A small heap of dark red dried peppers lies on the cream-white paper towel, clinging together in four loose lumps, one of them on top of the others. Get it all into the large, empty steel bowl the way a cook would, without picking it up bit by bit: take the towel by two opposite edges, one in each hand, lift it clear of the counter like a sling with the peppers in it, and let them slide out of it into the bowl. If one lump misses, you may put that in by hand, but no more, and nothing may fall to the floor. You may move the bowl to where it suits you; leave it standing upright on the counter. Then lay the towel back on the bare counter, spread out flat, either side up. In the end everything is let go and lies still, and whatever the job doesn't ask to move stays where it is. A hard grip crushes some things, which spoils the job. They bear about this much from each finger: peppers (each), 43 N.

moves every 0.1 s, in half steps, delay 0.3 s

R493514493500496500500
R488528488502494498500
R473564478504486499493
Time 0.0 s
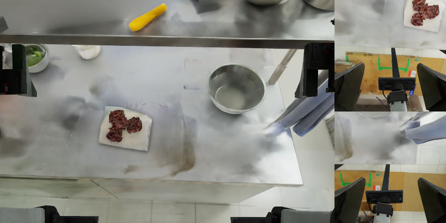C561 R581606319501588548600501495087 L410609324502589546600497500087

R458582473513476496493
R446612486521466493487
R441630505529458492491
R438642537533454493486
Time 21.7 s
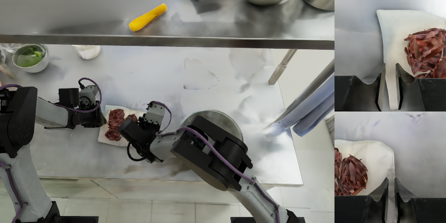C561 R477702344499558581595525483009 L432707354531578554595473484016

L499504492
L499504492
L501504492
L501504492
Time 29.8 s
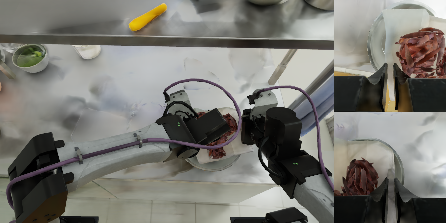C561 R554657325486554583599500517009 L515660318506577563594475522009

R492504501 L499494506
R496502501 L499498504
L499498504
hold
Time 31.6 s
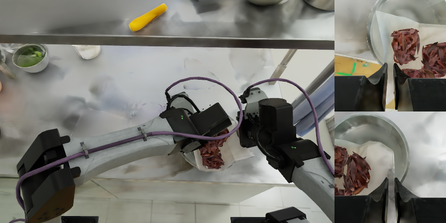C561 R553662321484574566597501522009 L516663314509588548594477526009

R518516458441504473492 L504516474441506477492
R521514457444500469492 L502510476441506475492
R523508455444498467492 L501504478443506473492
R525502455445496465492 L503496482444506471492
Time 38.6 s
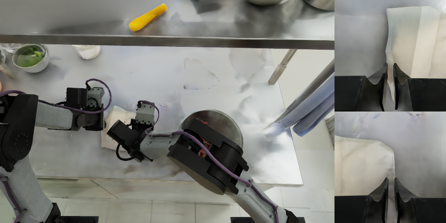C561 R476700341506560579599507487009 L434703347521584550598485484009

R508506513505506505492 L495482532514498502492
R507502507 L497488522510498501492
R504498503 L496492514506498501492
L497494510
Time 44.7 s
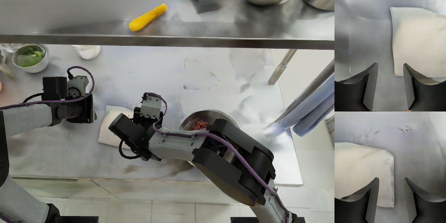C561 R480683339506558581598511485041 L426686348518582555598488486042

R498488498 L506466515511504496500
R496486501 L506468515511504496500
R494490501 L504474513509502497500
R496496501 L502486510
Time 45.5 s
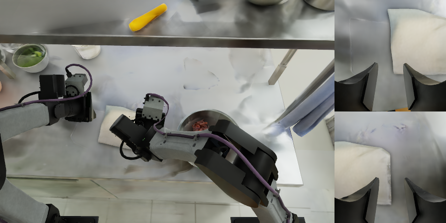C561 R482682338507559581598512483041 L426682348520580556598487484042

hold
hold
hold
hold
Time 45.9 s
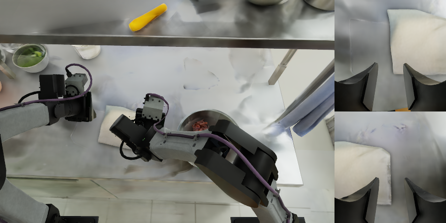C561 R482682338507559581598512483041 L426682348520580556598487484042

hold
hold
hold
hold
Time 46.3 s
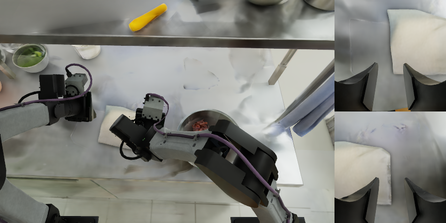C561 R482682338507559581598512483041 L426682348520580556598487484042

hold
hold
hold
hold
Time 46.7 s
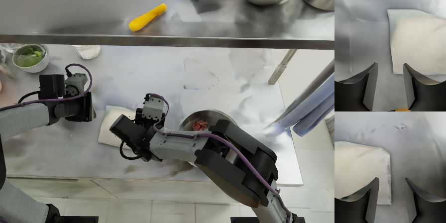C561 R482682338507559581598512483041 L426682348520580556598487484042

done
